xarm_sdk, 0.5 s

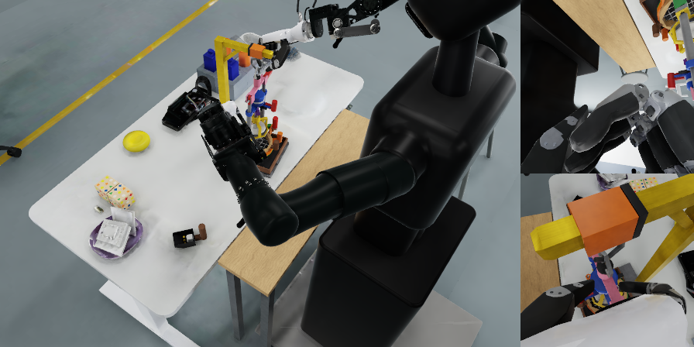R 497 -15 353, 10 68 -72, 99 -14 0, 25, tips -15 121 192, -16 173 200, -26 128 150, -48 134 143, -69 139 137. L 379 191 342, -37 -68 -63, 89 -45 -3, 38, tips 58 126 193, 60 187 202, 60 135 146, 80 139 136, 101 145 128. Camera -145 775 1143, 40 -48 -78, -77 -64 0
right.set_servo_cartesian([497.5, -15.1, 353.0, 179.7, -43.6, 82.2])
right.set_gripper_position(221)
right.move_thumb(-14.8, 120.9, 191.5)
right.move_index(-16.1, 173.1, 200.3)
right.move_middle(-26.3, 127.5, 149.7)
right.move_ring(-47.7, 133.9, 143.5)
right.move_little(-68.8, 139.3, 137.3)
left.set_servo_cartesian([378.9, 190.8, 342.1, -176.9, 50.5, 65.6])
left.set_gripper_position(334)
left.move_thumb(57.6, 125.8, 192.7)
left.move_index(59.9, 186.5, 201.6)
left.move_middle(59.8, 135.4, 146.1)
left.move_ring(79.7, 139.3, 136.2)
left.move_little(100.6, 144.6, 128.3)

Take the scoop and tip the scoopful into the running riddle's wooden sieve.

right.set_servo_cartesian([497.5, -15.1, 353.1, 179.7, -43.7, 82.2])
right.set_gripper_position(270)
right.move_thumb(-14.8, 121.7, 191.4)
right.move_index(-16.1, 172.6, 200.2)
left.set_servo_cartesian([379.6, 231.2, 307.7, -184.1, 55.1, 80.7])
left.set_gripper_position(356)
left.move_thumb(57.6, 126.6, 192.6)
left.move_index(59.9, 186.0, 201.5)
